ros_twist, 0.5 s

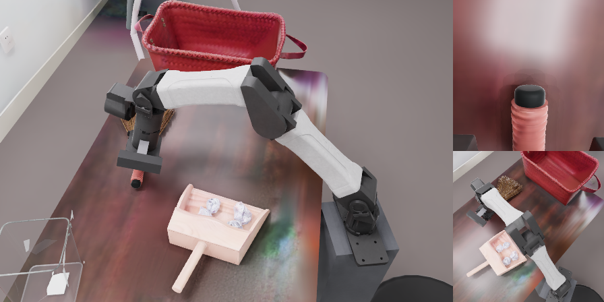R 486 -223 28, 27 11 -96, 96 -14 26, 23. Camera 358 516 837, -8 -68 -73, -99 11 0

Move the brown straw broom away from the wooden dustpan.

twist: {linear: {x: 0.000, y: 0.001, z: 0.001}, angular: {x: 0.00, y: 0.00, z: 0.00}}
gripper: {position: 0.000}
